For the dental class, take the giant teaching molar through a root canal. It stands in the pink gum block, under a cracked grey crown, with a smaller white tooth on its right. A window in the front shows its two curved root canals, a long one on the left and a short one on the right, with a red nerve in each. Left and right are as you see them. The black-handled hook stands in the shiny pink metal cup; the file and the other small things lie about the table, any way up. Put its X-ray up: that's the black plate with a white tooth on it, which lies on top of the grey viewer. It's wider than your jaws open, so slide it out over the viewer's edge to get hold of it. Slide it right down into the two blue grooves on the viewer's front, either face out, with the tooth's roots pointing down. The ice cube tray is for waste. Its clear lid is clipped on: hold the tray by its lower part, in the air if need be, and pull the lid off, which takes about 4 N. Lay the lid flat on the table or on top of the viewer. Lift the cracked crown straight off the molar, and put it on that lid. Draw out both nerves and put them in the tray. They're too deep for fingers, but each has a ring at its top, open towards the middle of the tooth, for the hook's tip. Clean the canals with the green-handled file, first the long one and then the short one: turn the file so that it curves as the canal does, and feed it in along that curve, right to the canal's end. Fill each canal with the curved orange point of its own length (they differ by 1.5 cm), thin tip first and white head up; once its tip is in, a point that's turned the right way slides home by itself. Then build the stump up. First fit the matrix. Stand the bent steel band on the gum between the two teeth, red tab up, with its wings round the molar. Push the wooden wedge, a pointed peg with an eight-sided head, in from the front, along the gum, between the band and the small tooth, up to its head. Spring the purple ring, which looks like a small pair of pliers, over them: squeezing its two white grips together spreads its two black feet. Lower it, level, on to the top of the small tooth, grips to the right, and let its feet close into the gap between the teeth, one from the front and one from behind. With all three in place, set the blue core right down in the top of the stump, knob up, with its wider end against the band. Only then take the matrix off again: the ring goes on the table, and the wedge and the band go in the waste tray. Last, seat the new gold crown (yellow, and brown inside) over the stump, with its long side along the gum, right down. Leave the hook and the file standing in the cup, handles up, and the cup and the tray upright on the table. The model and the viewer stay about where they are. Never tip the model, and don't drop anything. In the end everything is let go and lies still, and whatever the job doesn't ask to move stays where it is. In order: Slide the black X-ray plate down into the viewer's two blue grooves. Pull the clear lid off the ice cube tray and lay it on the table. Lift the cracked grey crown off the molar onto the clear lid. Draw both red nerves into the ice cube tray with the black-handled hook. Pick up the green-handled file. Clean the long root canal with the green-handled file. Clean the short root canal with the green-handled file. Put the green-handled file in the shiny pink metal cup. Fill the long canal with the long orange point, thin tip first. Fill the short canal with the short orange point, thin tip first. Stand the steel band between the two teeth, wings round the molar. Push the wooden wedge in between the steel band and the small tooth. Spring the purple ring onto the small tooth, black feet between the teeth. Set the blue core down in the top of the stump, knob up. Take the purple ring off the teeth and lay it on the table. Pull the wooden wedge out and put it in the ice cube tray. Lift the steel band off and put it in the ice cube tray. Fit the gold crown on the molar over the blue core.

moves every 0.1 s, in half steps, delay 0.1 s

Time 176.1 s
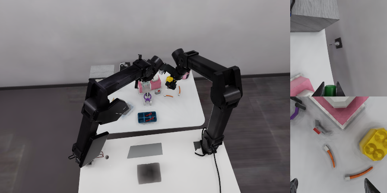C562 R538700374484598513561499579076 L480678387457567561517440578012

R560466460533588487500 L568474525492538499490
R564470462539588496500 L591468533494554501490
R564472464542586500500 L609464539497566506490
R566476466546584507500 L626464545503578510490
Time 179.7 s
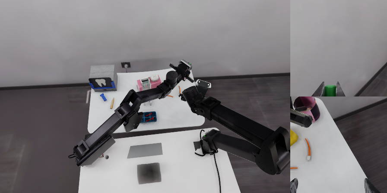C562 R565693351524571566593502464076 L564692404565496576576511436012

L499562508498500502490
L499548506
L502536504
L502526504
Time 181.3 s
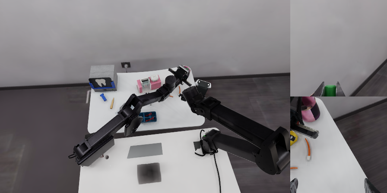C562 R565693351525571566593502464076 L564704406565498576576511436012

hold
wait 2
L500482496
L501466494
R498498502500500502500 L501446490
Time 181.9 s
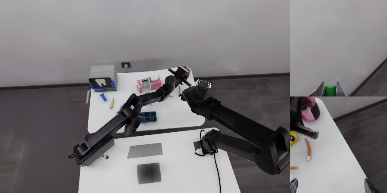C562 R565693351525571566593502464076 L563704405565499576576511435012

R494498501500498504500 L503430488
R481492506501494510460 L503420486500502496490
R469486509505492515460 L503424486
R446478515508486525460 L499430490491508491490
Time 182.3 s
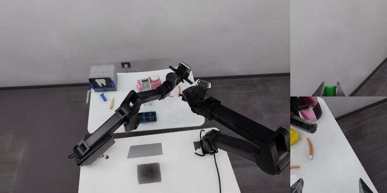C562 R564693351522571567594504465054 L563694404565499576575511435012

R430472517509480531477 L495440489483512486490
R409462521510474541489 L478446482470520479490
R395458524512470545500 L460448476461524472490
R381450526513464554500 L433456467451530465490
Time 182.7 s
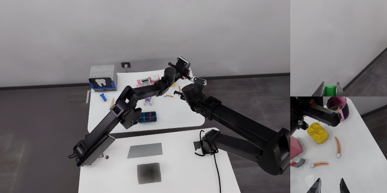C562 R549687355495569573594528480021 L559684400572505569569492428012

R373444525514462558500 L415466461444534462490
R377442524516464556500 L404472456438538460490
R385444523517466552500 L402472454438538460490
R408452519514472544500 L406470450438540460490
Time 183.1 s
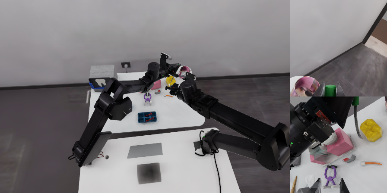C562 R527680360460555573582558501021 L541681394586510550548450428012

R424458516513476535500 L409466449438540460490
R447470511508484523500 L418466452441538464490
R463478506506488517500 L426466454445536466490
R482484502503492508500 L442474462452530473490
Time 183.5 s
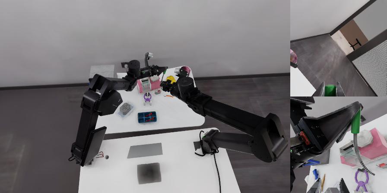C562 R517676362446545571572569511021 L523676386596504527518417447012

R492488499502496504500 L451480469460526478490
R496492500 L470486479473516485490
R496492500 L481488486483510490490
R494492499 L493494491492504497490
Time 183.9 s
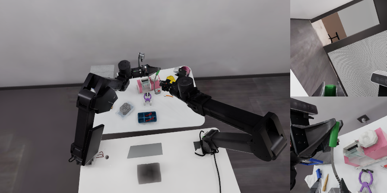C562 R517676362445544571571570512021 L516674383599498517504407463012

R494492497 L497496494
R494492497 L498496496
R496494500 L498494496
R498496500 L498494496
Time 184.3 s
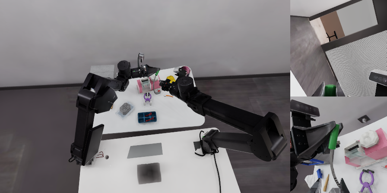C562 R516675362444544571571570512021 L516674383599498516504407465012

L498494496
L500496498
hold
hold
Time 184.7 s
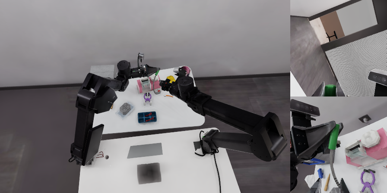C562 R516675362444544570570570512021 L516674382599498516504407464012

hold
R491498513502502504500
R481498524503504508500
R472506535503504510500
R468512543501506510500
R472514535499504506500
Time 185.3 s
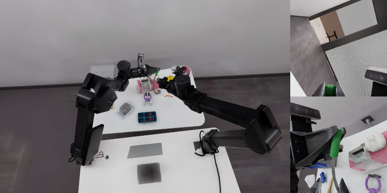C562 R512677368443542571567573511021 L516674382599498516504407464012

R479510526
R486508519
R488510517
R493506509
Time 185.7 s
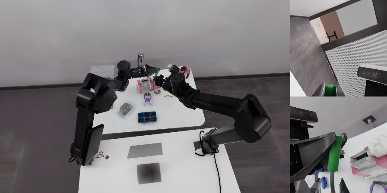C562 R508680372443541571566574510021 L516673382599498516504407464012

R500502502500500498500
R502500500500500498478
R502502500500500498478
R502502500500502498491
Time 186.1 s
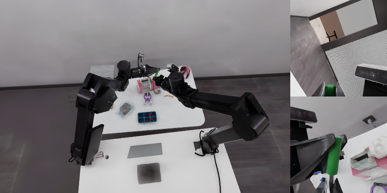C562 R508680372444542571567574510004 L516673382599498516504407464012

hold
hold
hold
hold
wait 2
